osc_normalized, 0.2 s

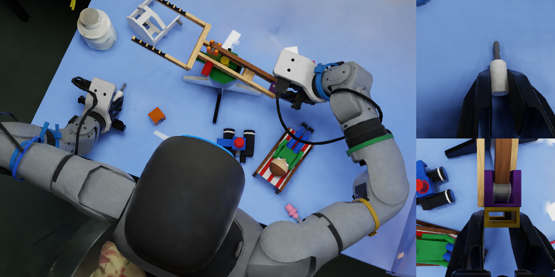R 312 -67 129, -1 52 -85, 100 -1 -2, 20. L 207 269 11, 75 -2 -66, -3 -100 0, 14. Camera -14 -32 1008, 20 8 -98, 36 -93 0

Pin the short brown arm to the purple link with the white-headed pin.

[0.000, 0.000, 0.000, 0.000, 0.000, 0.000, 1.00, 0.000, 0.007, 0.068, 0.006, -0.001, -0.002, 1.00]
